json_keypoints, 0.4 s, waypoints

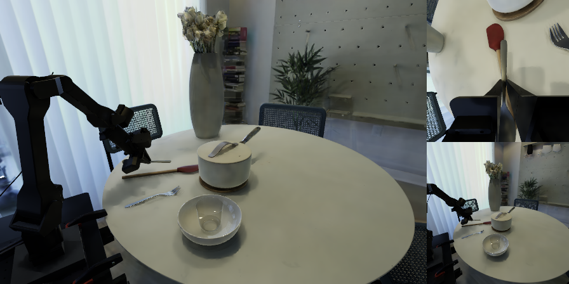R 339 228 78, 59 5 -81, -49 -78 -40, 7. Camera 104 -575 488, 52 76 -39, 83 -56 -1
{"arm": {"points": [267.8, 221.9, 174.3, 345.1, 237.9, 82.9, 332.1, 217.3, 72.2]}}

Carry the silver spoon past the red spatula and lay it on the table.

{"arm": {"points": [324.2, 330.1, 159.5, 391.6, 351.2, 62.0, 384.4, 333.9, 55.3]}}
